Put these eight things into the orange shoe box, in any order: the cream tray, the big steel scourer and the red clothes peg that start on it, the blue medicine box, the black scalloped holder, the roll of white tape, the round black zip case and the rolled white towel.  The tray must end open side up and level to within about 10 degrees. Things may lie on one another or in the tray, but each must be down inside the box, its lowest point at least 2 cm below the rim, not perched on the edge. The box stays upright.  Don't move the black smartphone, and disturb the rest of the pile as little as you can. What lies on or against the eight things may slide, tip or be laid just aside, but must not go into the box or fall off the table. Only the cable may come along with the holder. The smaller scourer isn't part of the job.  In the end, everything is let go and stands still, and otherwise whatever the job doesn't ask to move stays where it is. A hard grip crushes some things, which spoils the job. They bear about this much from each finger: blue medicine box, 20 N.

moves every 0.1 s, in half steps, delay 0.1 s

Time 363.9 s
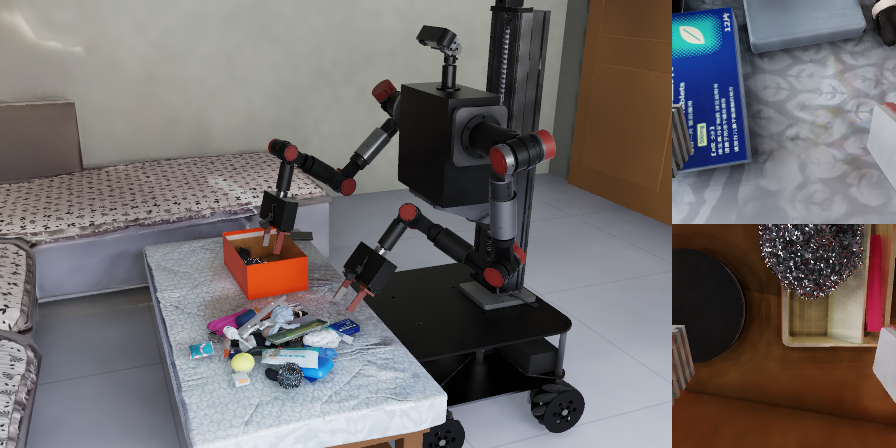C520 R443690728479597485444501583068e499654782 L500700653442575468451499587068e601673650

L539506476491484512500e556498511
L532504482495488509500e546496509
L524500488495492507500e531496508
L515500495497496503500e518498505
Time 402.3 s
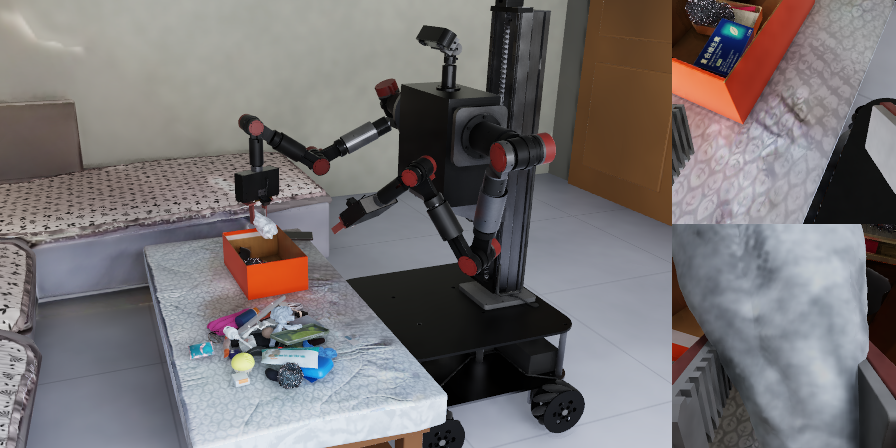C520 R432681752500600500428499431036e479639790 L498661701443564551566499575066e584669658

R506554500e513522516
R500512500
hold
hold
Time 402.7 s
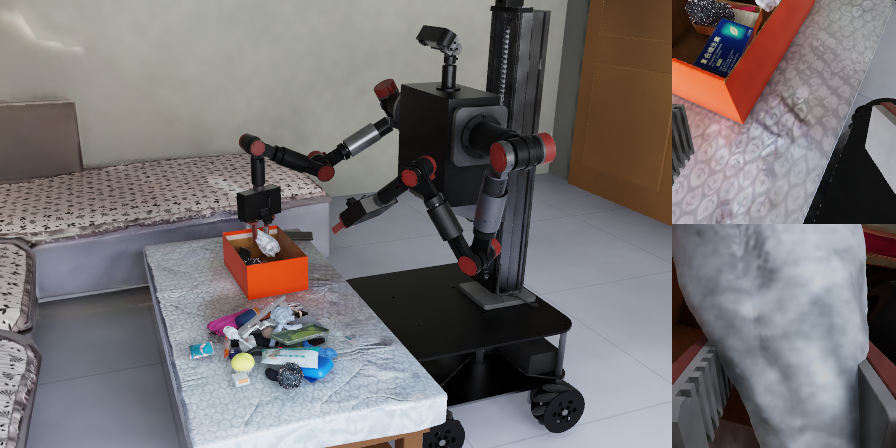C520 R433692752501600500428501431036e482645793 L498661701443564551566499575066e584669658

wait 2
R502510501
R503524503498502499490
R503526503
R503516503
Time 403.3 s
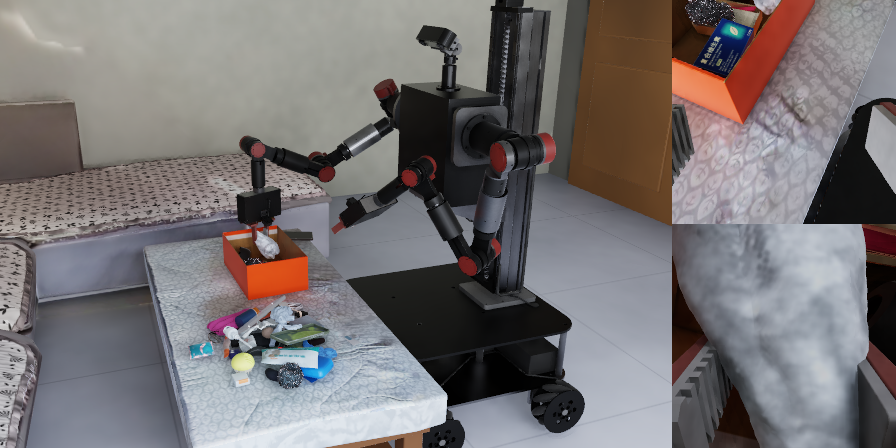C520 R433694753500600500427500431035e483646794 L498661701443564551566499575066e584669658

R500514500
R500520500
R500514500
R500504500499500502520
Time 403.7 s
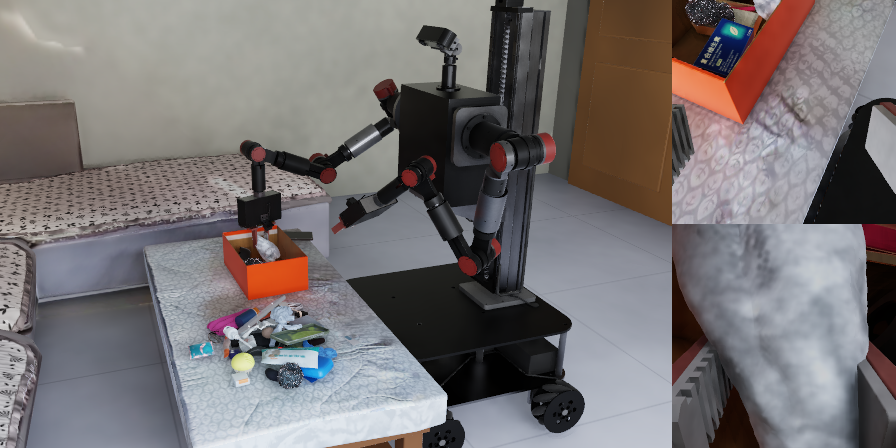C520 R433698753500600499427500431035e484647794 L498661701443564551566499575066e584669658

R500500500499500502520
R500502500500500500512
hold
hold
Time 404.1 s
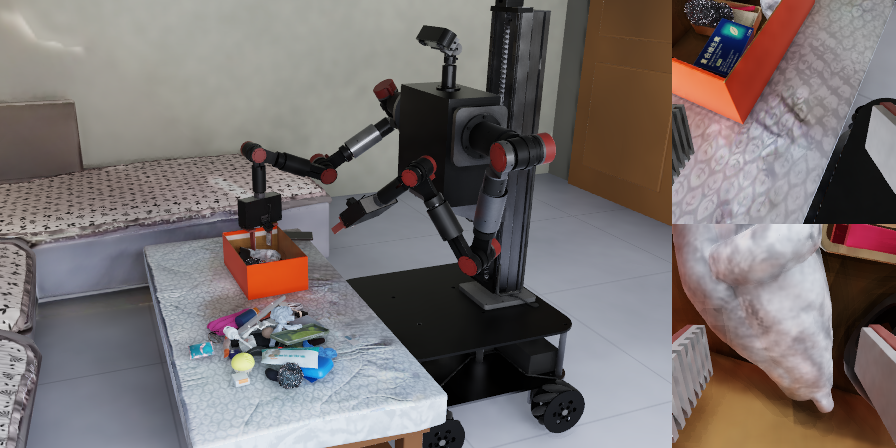C520 R433698753500600499427499431054e484648795 L498661701443564551566499575066e584669658

hold
hold
R500488500
R500476500
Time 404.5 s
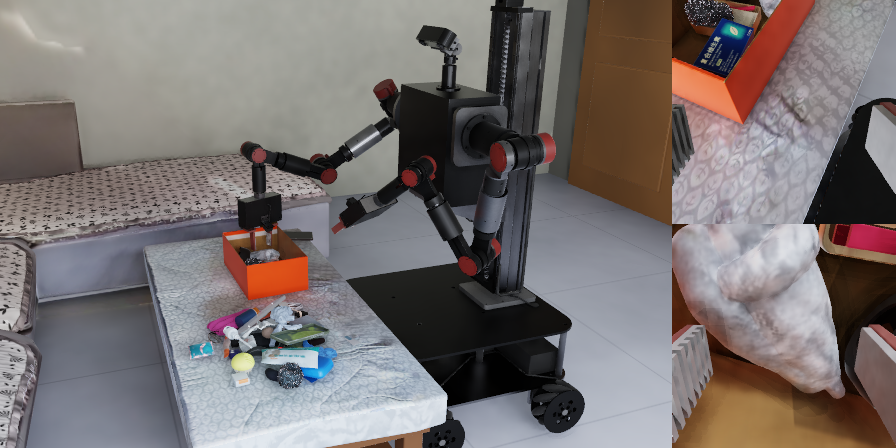C520 R433698753500600499427500431054e484648795 L498661701443564551566499575066e584669658

R502476501
R500476500500500500493
R500474500500500500493
R500472500500500500486
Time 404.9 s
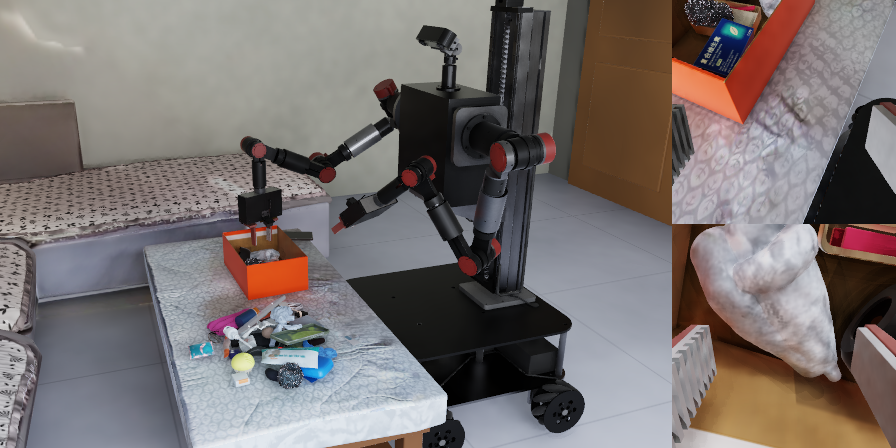C520 R433693753500600500427500431050e483646794 L498661701443564551566499575066e584669658

R500470500500500500487e497490486
R500482500500500500493e501496485
R500496500
hold
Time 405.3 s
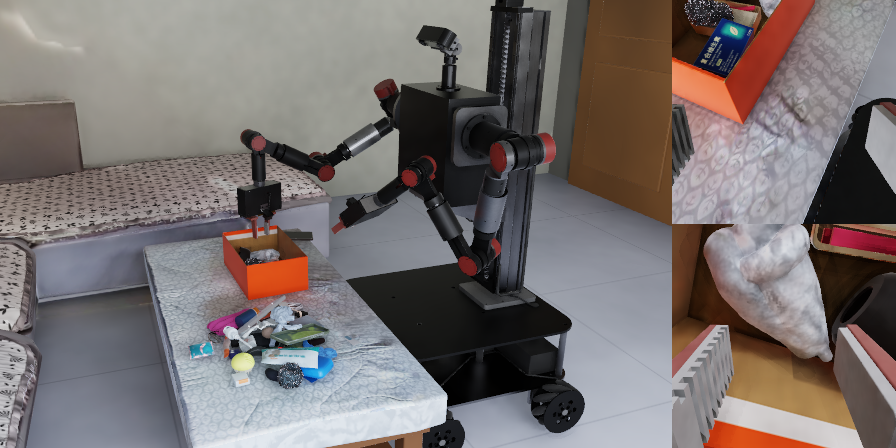C520 R433689753500600499427499432038e482645793 L498661701443564551566499575066e584669658

hold
hold
L498504499e501500498
L491512495499492497500e501500498
L482522485499484491500e500500500
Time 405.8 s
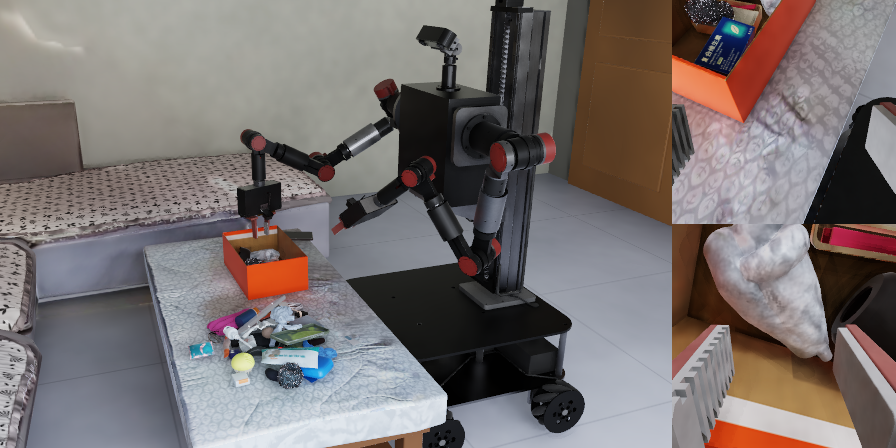C520 R433689753500600499427499432038e482645792 L498662700442565550565499576066e584669658

L474532477498478489500e497500501
L468540471498470489500e500500500
L467548464497464486500e501500498
L463554456497458486500e499500497
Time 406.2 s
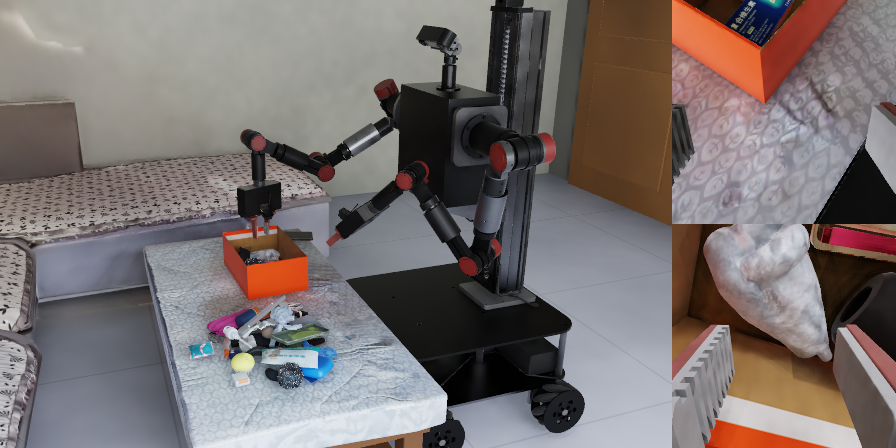C520 R433689753500600499427499432038e482645792 L493670695440571538549495587066e585669658

L461556451495454490500e499500497
L461556445493452491500e498500499
L463554441491452495500e497500501
L466550438492452499500e499500497
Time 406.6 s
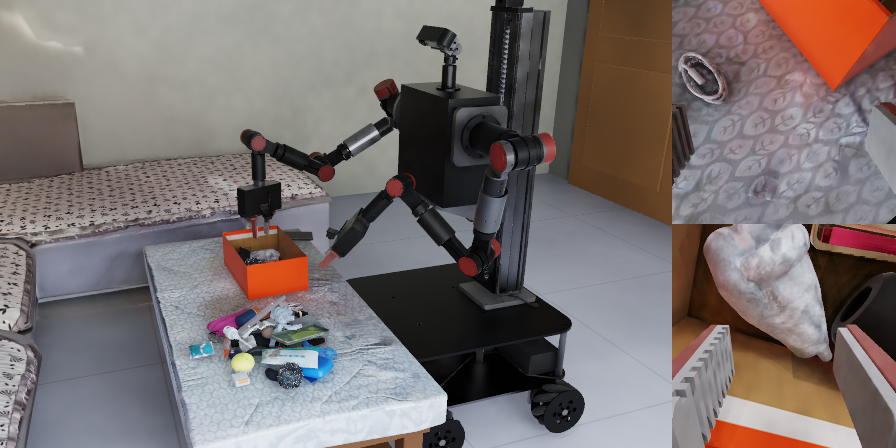C520 R433689753500600499427499432038e482645792 L485682684437577514516496599066e584669658

L468546439490452503500e499500497
L470540439489454507500e498500499
L471534442489458511500e498500499
L472528449490462515500e501500498
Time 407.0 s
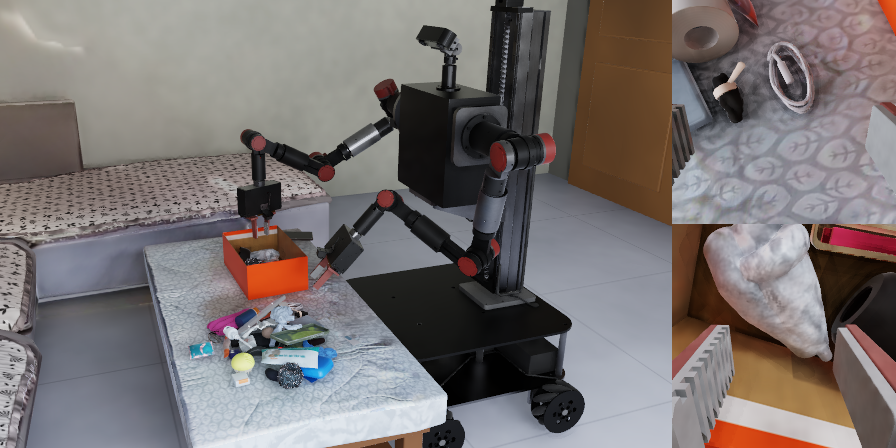C520 R433689753500600499427499432038e482645792 L478692671435575485480502598066e584669657

L477522455488466519500e499500497
L478518462488472519500e499500497
L479514471490478520500e498500499
L481510478492482521500e498500499
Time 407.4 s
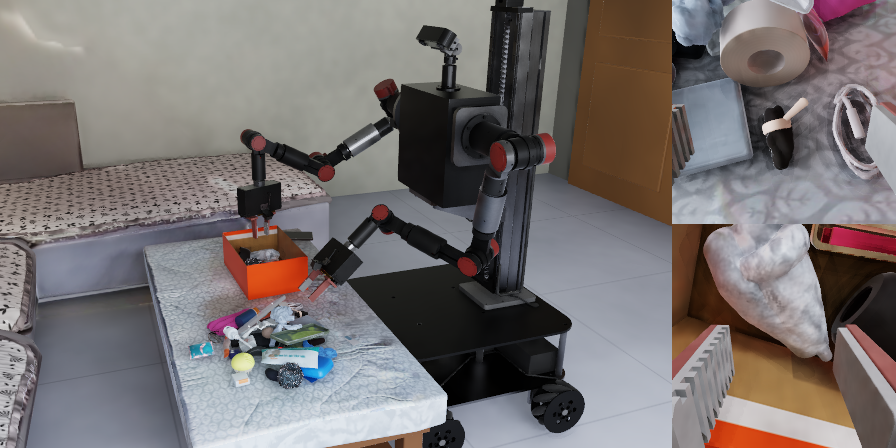C520 R433689753500600499427499432038e482645792 L473697662432564464457504590066e584669657

L482508485493486519500e498500499
L485506490494490517500e498500499
L488506493494494515500e500500500
L491504496496496511500e500500500
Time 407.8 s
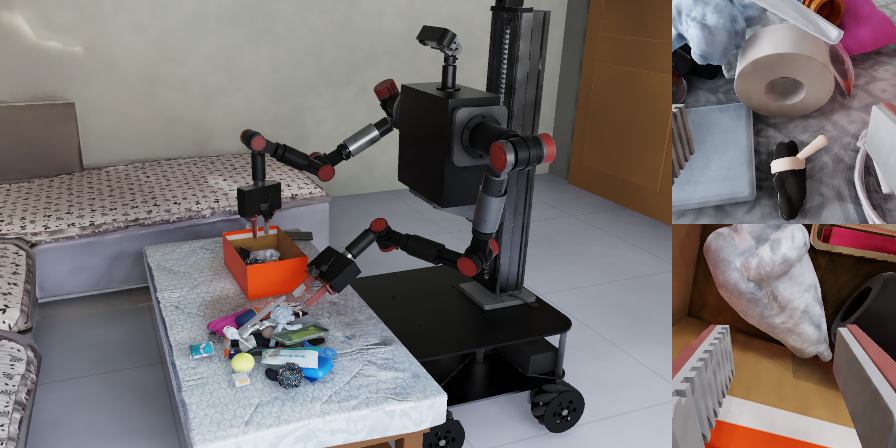C520 R433689753500600499427499432038e482645792 L469699659428552455447502585066e583669657

L494504500497498507500e498500499
L496502500e500500500
Le500500500
hold
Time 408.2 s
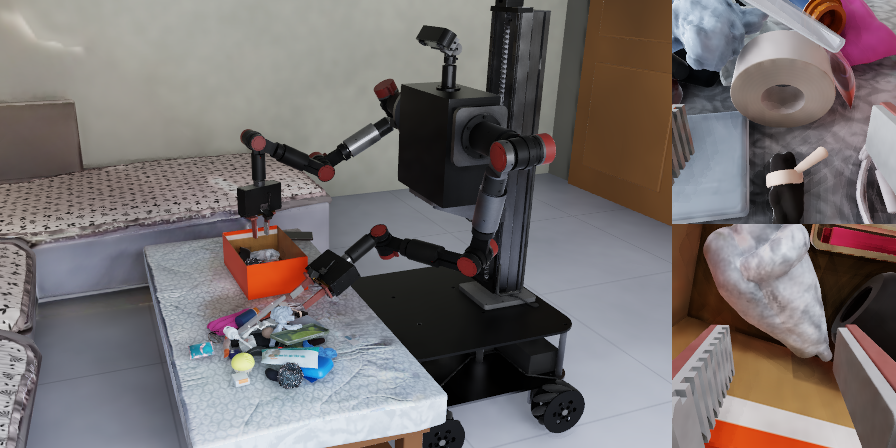C520 R433689753500600499427499432038e482645792 L468699659426548453446501584066e583669657

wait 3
L494508498501500503500
L488518493
L484522492
L488514493
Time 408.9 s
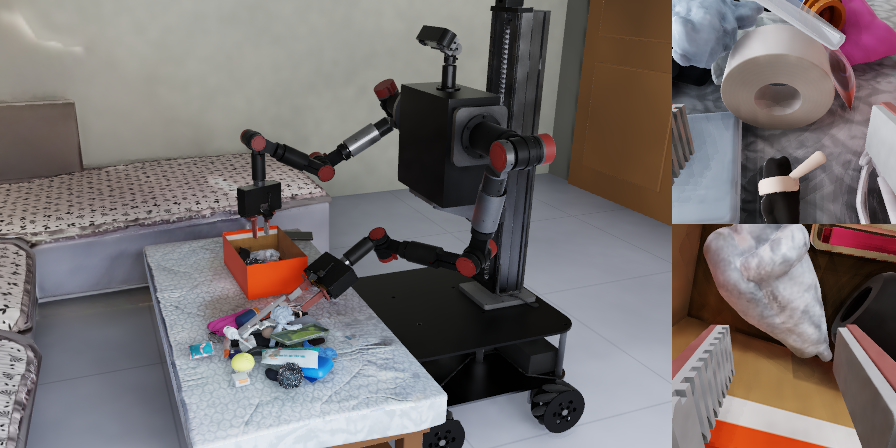C520 R433689753500600499427499432038e482645792 L467702658426548453446499584066e582668656

L486510492e501498509
L481512488e497498507
L488508493499502502500
L488502493
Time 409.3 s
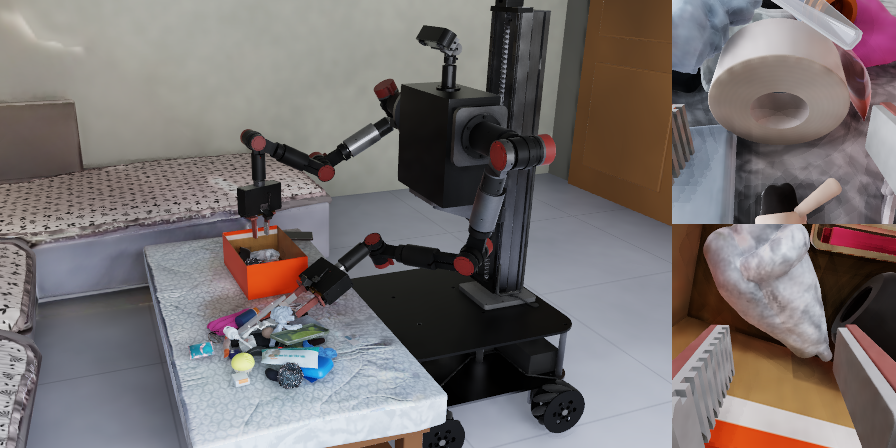C520 R433689753500600499427499432038e482645792 L463704656425547453446500584066e580668657

L483502489
L479502488
L481500488
L489500494500500500493
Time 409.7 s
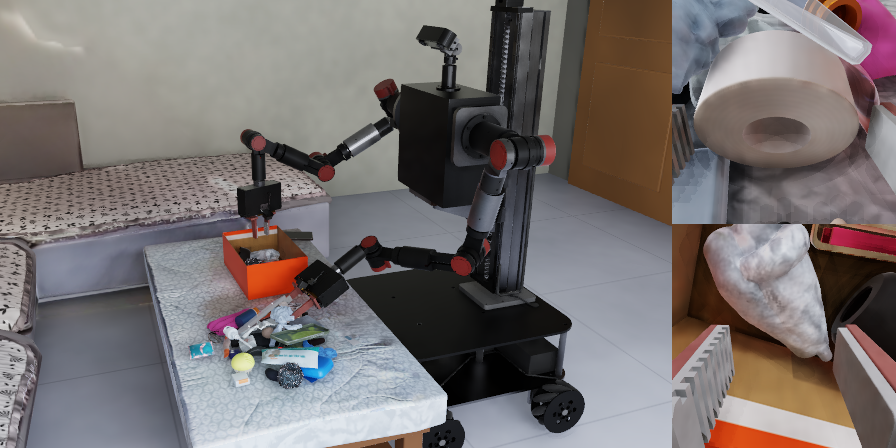C520 R433689753500600499427499432038e482645792 L460705654425547453447500585066e578667655

L496500499500500500493
L500500500500500500486
L500500500500500500486
L500500500500500500486
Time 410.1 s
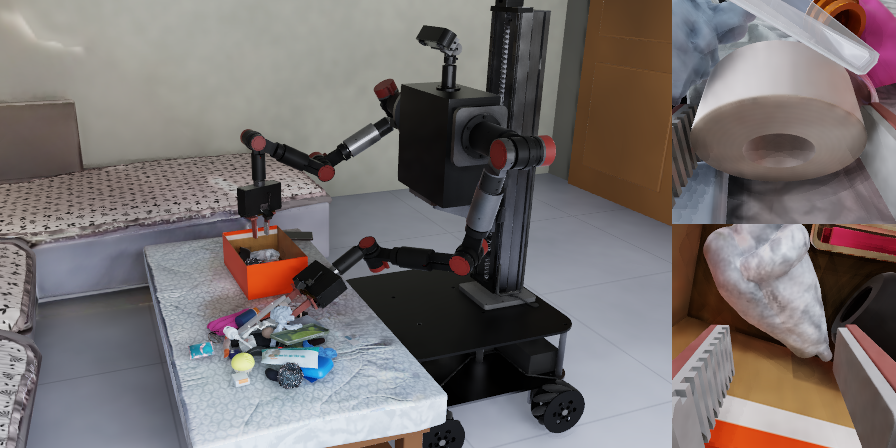C520 R433689753500600499427499432038e482645792 L459705653425547453447500585058e578667655

L500500500502500501493
L500500500500500500493
L509494505500500500493
L515484510
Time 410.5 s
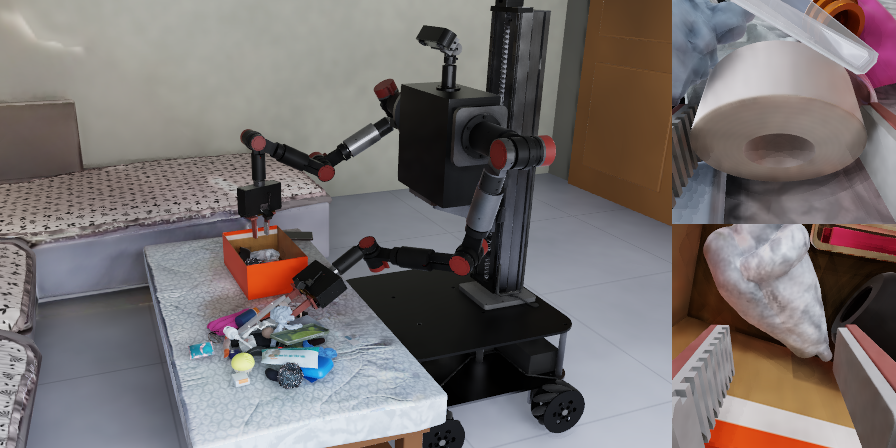C520 R433689753500600499427499432038e482645792 L459705653425547453447499585057e578667655

L519482512
L517486511
L517486511
L521486512
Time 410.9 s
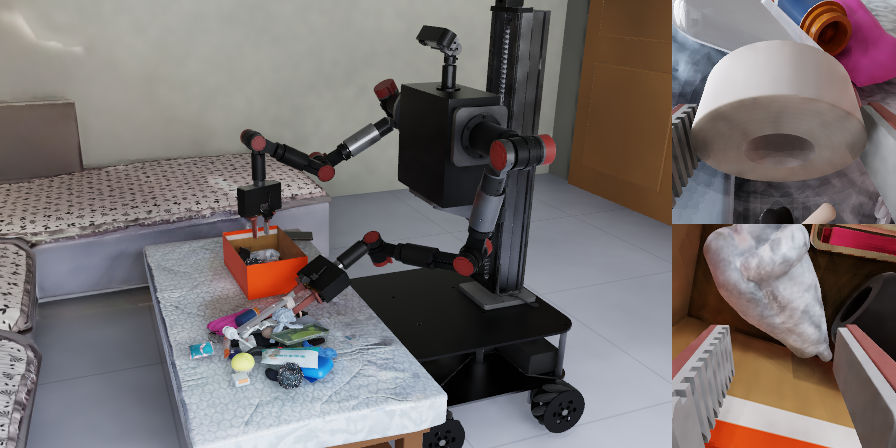C520 R433689753500600499427499432038e482645792 L463701656425547453447499585057e581668656

L523486513
L519488512e522502521
L512482507e517500523
L509478505
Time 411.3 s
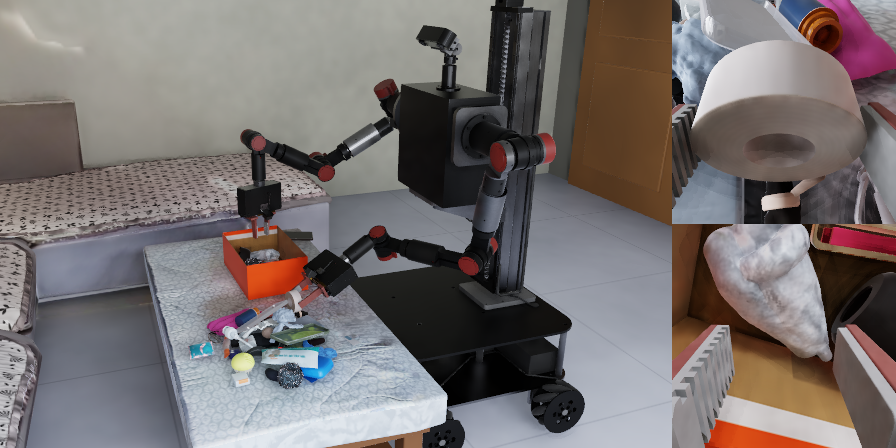C520 R433689753500600499427499432038e482645792 L467698658425546453447499585057e584668659

L507474505
L509474505
L507478505
L504490501
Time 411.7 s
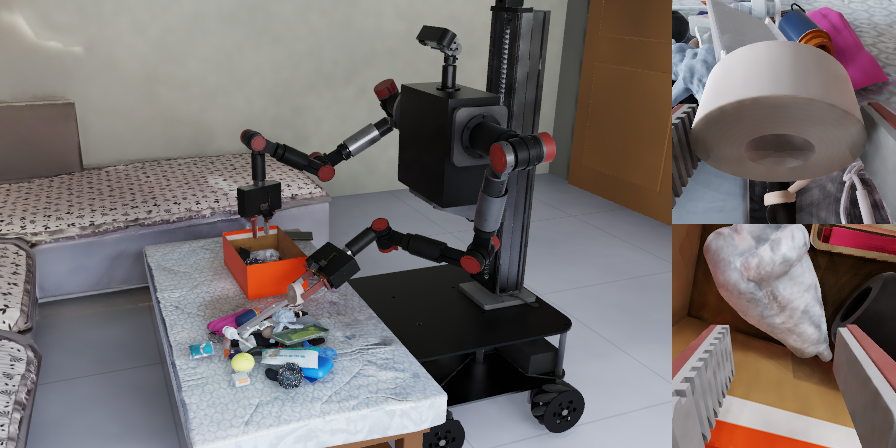C520 R433689753500600499427499432038e482645792 L468693659425546453447499585057e586668661

Le505498510
Le505498510
hold
hold
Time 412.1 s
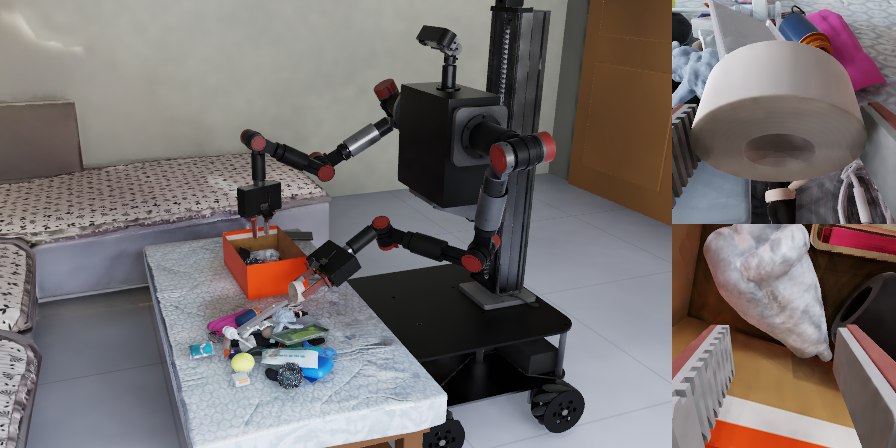C520 R433689753500600499427499432038e482645792 L468692659425547453447499585057e587668663

hold
L499500502501502498490e500500500
L495496507501510496490e500504489
L492492516502522494490e504508474
L492488531503532493490e506510462
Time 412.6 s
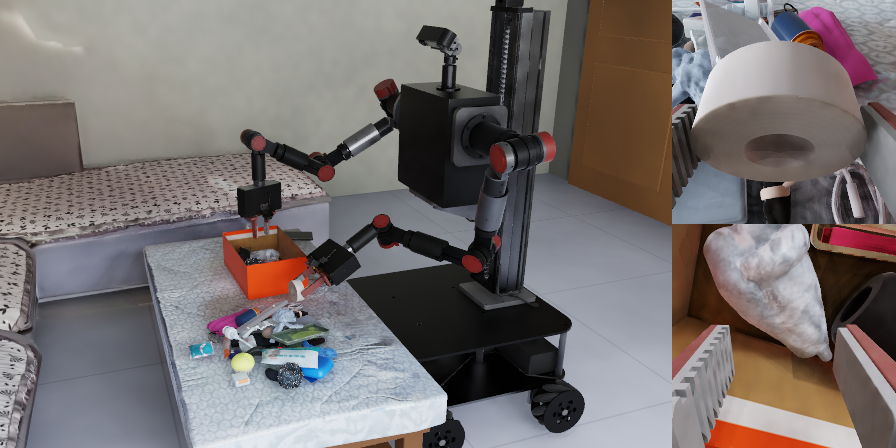C520 R433689753500600499427499432038e482645792 L468691660423549458452500587057e587669661

L494478545503540493490e505512453
L498468557502548494490e507512447
L505460570503554499490e509510443
L515454578503556503490e511508444
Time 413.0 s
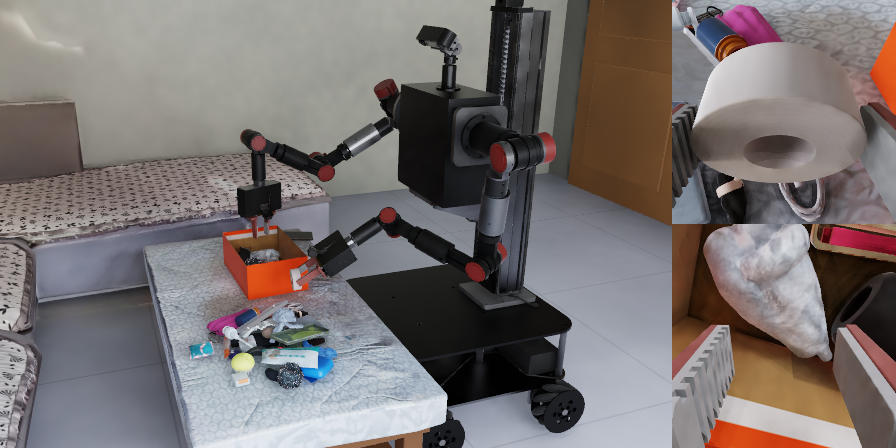C520 R433689753500600499427499432038e482645792 L467686671417553484482500598057e588671652

L522450577502554507490e509506448
L528450568501546509490e506504455
L526460555500536506490e505502465
L518474532500522504490e501500481
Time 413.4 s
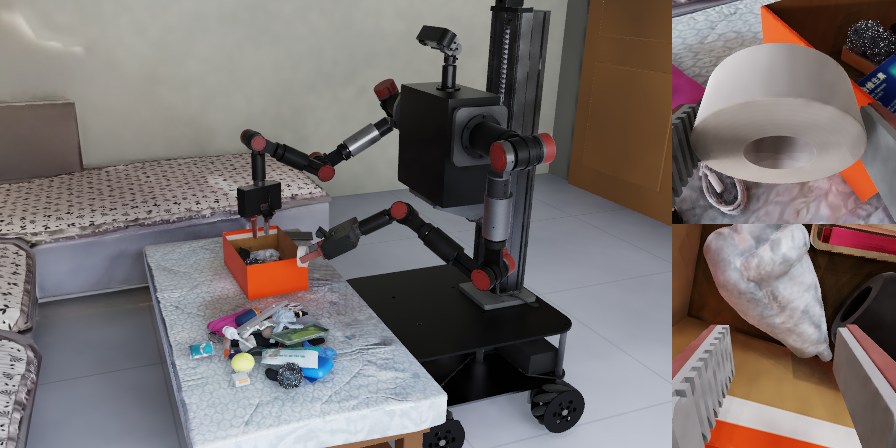C520 R433689753500600499427499432038e482645792 L472676686414549516518499598057e590672642

L508488512501508503490e501500492
L503498503
hold
hold
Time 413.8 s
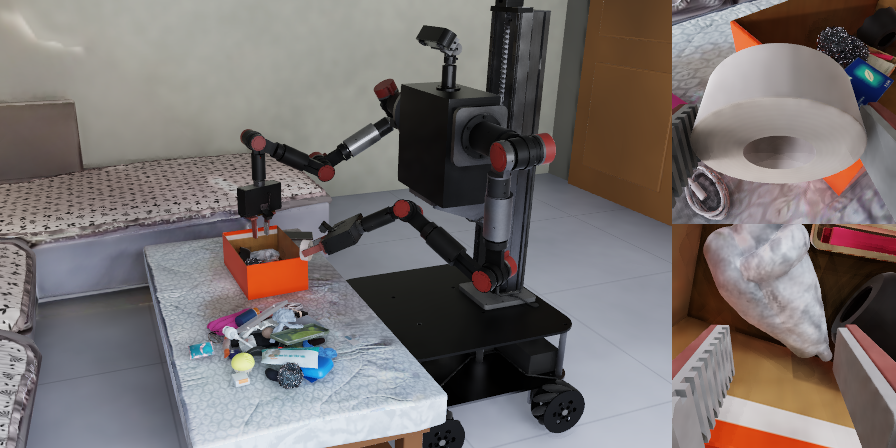C520 R433689753500600499427499431038e482645792 L473674689415548522524499597057e590672640

hold
R501498496e499498497
R504496484498506499500e500498494
R508492473494512500500e502496490
R513486460492516499500e502496488
R517482449490520498500e502494484
R522478438488522498500e503494480
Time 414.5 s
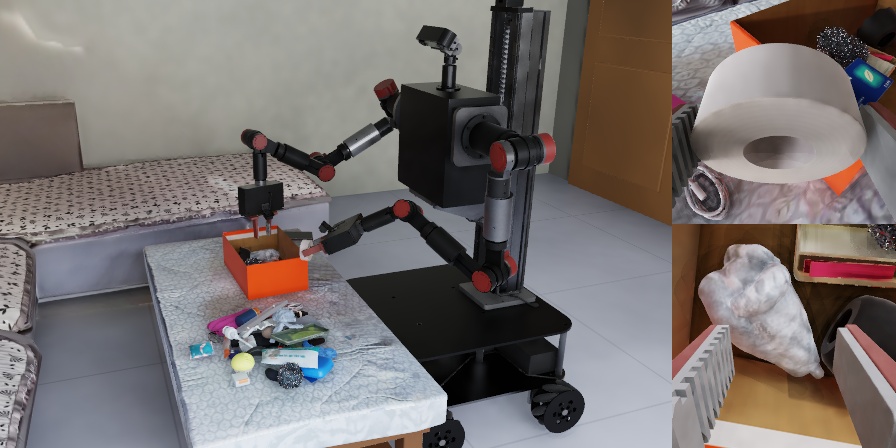C520 R435687747501600495420498440038e483644790 L473674689415547522524499597057e590672640

R528476432486524497500e505492476
R532472427485528494500e505492474
R538468422484530492500e504490472
R541464419485530490500e504488472
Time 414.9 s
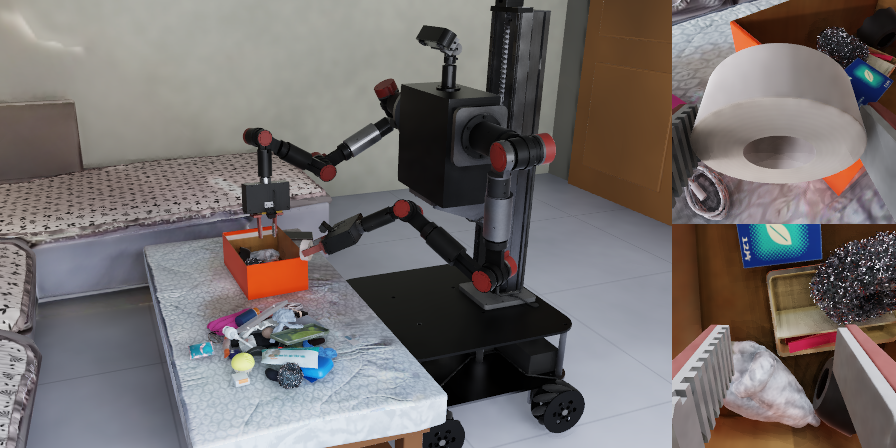C520 R441681732502599484409496458038e484643785 L473674689415547522524499597057e590672640

R545462421485530488500e505488470
R549460422486530486500e507488471
R553460424487530484500e508488473
R555458429487530484500e508488473
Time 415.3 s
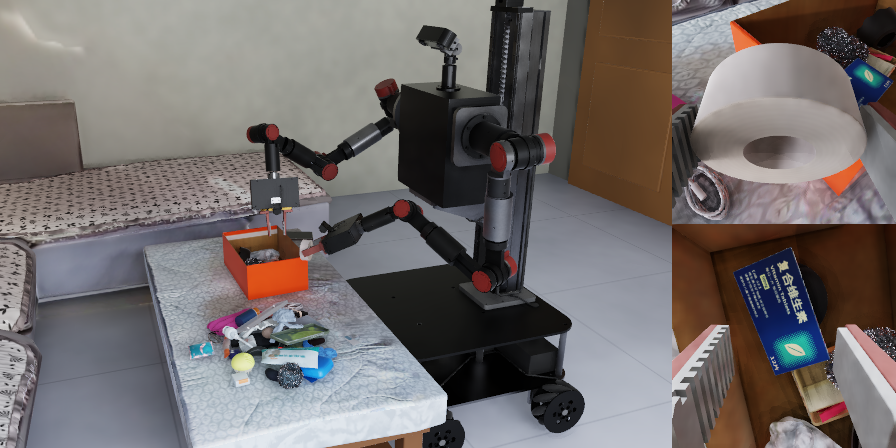C520 R451673716507596473402502481038e485640779 L473674689415547522524499597057e590672640

R555460435489528485500e509490476
R552462441491524484500e507488475
R550464448492522482500e507488477
R547466456493520485500e508490479
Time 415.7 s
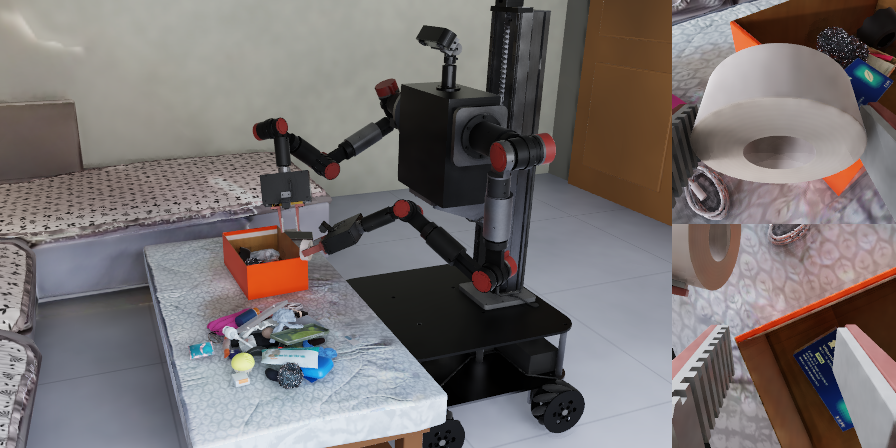C520 R462665702512592464401513502038e486638774 L473674689415547522524499597057e590672640

R539472464494516487500e506492483
R533478470495512490500e505494487
R525484480499510491500e504494489
R515490489500504496500e503496493
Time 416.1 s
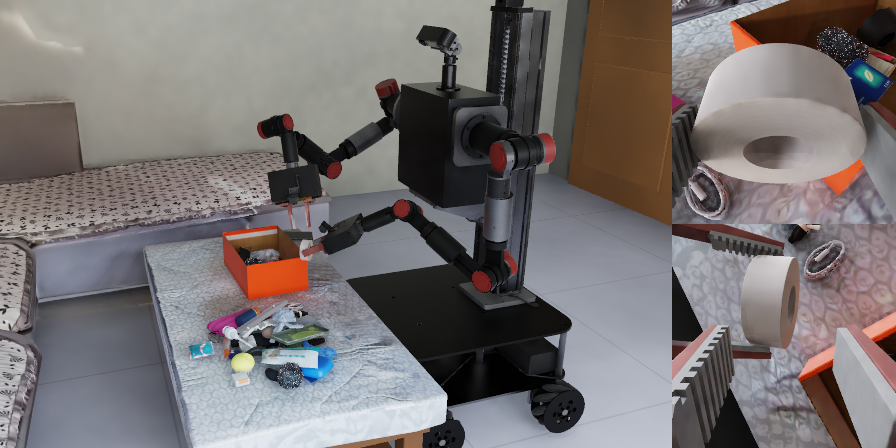C520 R470660695516590459403523513038e488637771 L473674689415547522524499597057e590672640

R506496496e501498498
hold
hold
hold
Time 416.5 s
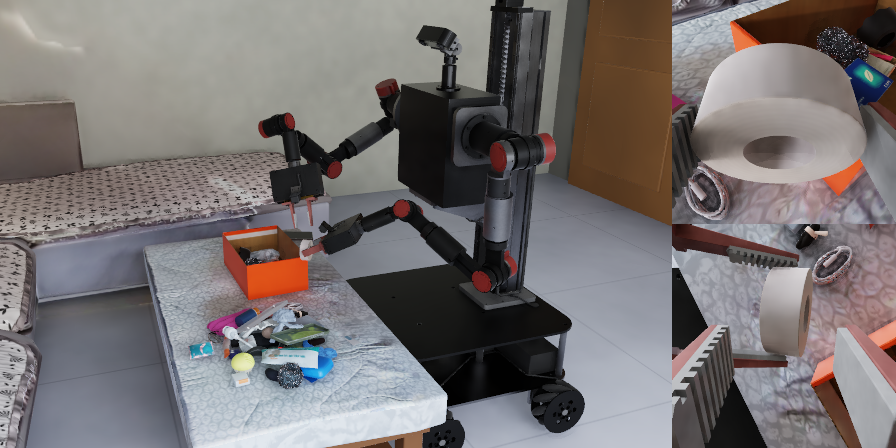C520 R471659694516590459404524513038e488637771 L473674689415547522524499597057e590672640

hold
R504524489499502497500e508510501
R513572471498502493500e525530501
R518584470498500493500e529532502
R512546485e516518502
R503510497
